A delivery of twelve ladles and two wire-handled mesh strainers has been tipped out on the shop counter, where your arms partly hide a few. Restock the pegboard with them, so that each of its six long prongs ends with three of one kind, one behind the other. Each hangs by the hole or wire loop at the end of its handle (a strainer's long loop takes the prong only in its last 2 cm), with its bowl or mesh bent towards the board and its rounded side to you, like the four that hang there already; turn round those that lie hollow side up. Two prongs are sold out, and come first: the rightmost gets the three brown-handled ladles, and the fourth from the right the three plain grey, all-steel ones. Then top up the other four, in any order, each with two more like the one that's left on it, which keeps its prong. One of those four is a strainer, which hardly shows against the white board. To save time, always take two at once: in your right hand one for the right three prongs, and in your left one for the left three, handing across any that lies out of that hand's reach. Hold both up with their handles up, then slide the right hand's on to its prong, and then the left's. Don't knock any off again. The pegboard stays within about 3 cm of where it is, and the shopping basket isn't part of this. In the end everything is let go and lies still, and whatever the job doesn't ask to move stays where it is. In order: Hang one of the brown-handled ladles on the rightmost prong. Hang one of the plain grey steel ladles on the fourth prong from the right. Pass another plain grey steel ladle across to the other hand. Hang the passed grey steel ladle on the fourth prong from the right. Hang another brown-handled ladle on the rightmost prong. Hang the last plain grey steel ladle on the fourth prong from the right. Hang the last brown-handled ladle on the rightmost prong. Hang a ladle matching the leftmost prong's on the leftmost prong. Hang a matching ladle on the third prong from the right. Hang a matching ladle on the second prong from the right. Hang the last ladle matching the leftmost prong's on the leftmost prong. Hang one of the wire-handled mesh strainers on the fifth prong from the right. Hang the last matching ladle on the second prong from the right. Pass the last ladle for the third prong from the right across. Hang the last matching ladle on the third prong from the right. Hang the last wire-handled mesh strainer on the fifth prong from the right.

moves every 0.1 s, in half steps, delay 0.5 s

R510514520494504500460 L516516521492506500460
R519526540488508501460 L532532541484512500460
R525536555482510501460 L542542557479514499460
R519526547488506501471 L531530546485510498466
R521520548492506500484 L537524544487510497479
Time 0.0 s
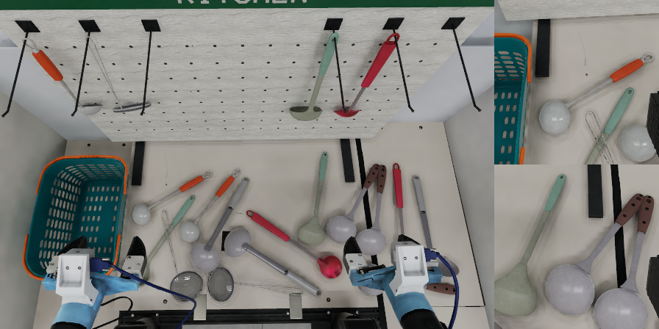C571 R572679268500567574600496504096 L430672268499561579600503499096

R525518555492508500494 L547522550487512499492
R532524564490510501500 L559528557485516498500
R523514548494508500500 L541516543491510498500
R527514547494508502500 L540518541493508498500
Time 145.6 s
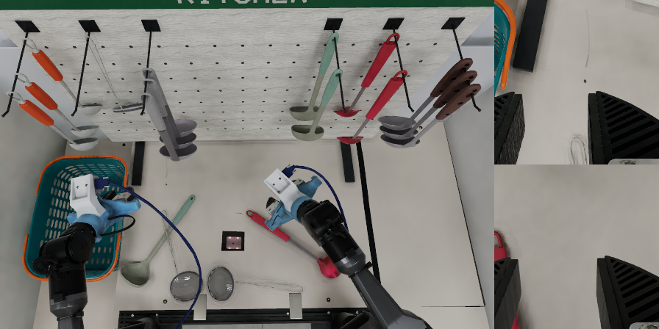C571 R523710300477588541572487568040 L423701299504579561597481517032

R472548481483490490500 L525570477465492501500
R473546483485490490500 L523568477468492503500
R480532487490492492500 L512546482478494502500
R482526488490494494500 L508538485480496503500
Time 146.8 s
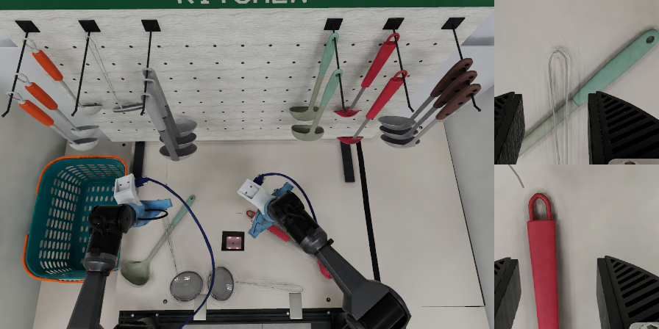C571 R513729293486598518560494580040 L436726292505597523594488531032

R490512494495498497500 L500514492491498505500
R493506496 L496510493493498504500
R495504497 L495506495495498503500
R495504497 L493506498
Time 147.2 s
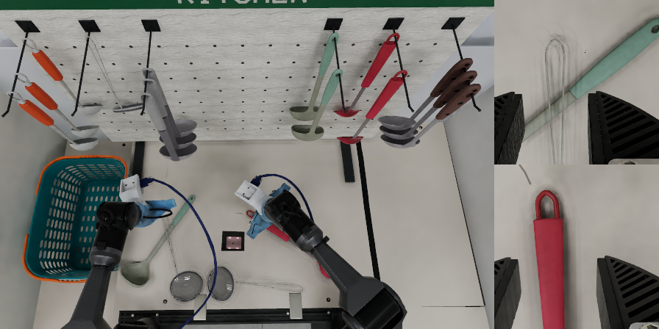C571 R512731292487598515559495580040 L438729291505598518594489533032

R495504497 L493504498
R495504497 L493504498
R495504497 L495502497
hold
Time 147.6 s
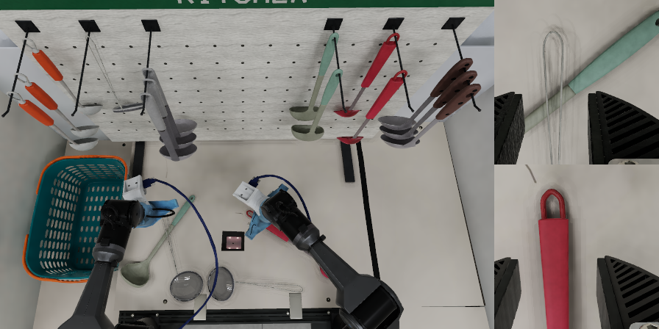C571 R512732292488598514559496581040 L438730290505599515594490534032

hold
hold
hold
hold
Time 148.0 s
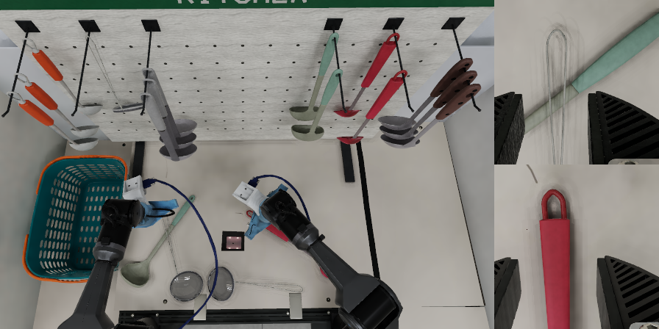C571 R511733292488598513558496581040 L438731290504599514594492534032

R505524497495500495500 L504526493492502502500
R510550491489500490500 L508552485482502503500
R515568486484500488500 L511572478476504502500
R517572485484500486500 L512576474476502502500
R513556488489500489500 L508558477482502501500
R511546493492500494500 L507548486488500501500
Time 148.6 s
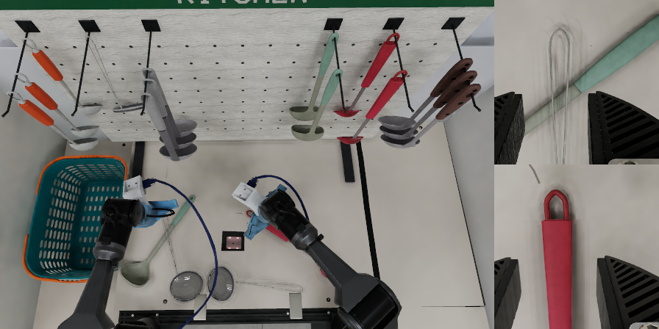C571 R511733291489599513558496581040 L438731290503599513594492534032

R507538496 L504542491494500500500
R504532501 L504538493496500501500
R503530503 L503534495
R501526504 L501530496
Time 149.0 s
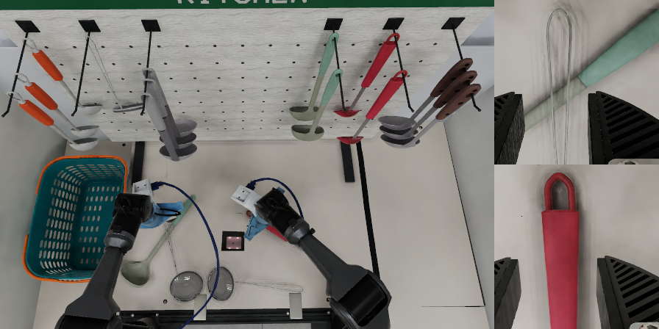C571 R512742289495600505558499582040 L439741287502600501594498533032

R501524504 L499526496
R501522502 L499524496
R502522501 L499524496
R502524501 L499524496
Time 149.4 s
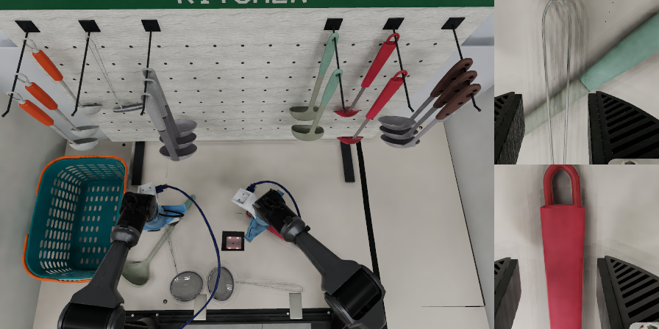C571 R513748288497600502558500582040 L440747285501600497594500533032

R502522501 L499524496
R501516502 L499518496
R502510501 L499512496
R502508501 L501508496
